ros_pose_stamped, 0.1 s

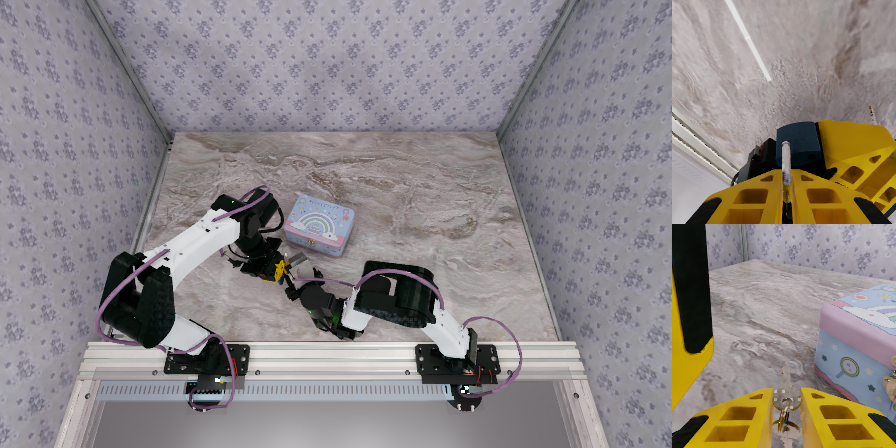R 231 111 66, 85 51 -13, 52 -85 3, 13. L 184 139 100, -20 -31 -93, 93 -35 -8, 4. Camera -164 -8 945, 50 0 -86, 0 -100 0
right_pose: {position: {x: 0.2312, y: 0.1106, z: 0.0657}, orientation: {x: -0.721, y: -0.213, z: -0.638, w: 0.168}}
right_gripper: {position: 0.0133}
left_pose: {position: {x: 0.1838, y: 0.1394, z: 0.0999}, orientation: {x: 0.802, y: 0.567, z: -0.173, w: 0.073}}
left_gripper: {position: 0.0039}

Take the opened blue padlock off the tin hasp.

right_pose: {position: {x: 0.2313, y: 0.1104, z: 0.0661}, orientation: {x: -0.720, y: -0.212, z: -0.639, w: 0.168}}
right_gripper: {position: 0.0000}
left_pose: {position: {x: 0.2065, y: 0.1419, z: 0.1032}, orientation: {x: 0.928, y: 0.334, z: -0.117, w: 0.118}}
left_gripper: {position: 0.0000}
